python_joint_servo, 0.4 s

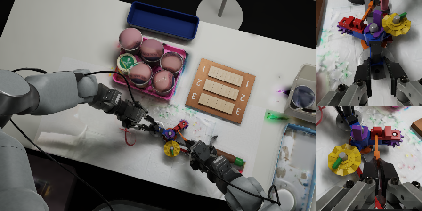R joints -64 54 -22 91 17 -15 -5, 327 -6 56, 43 56 -71, 79 -61 1, 6. L joints 8 -54 93 -55 -45 -35 34, 348 111 44, -10 -75 -66, -99 13 0, 17. Camera 142 42 1317, 22 6 -97, 26 -97 0
right.servo_j([-1.121, 0.945, -0.376, 1.586, 0.305, -0.262, -0.090])
right.gripper.move(0.006)
left.servo_j([0.139, -0.950, 1.615, -0.966, -0.785, -0.610, 0.598])
left.gripper.move(0.017)

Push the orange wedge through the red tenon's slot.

right.servo_j([-1.117, 0.945, -0.376, 1.583, 0.305, -0.263, -0.090])
right.gripper.move(0.000)
left.gripper.move(0.000)
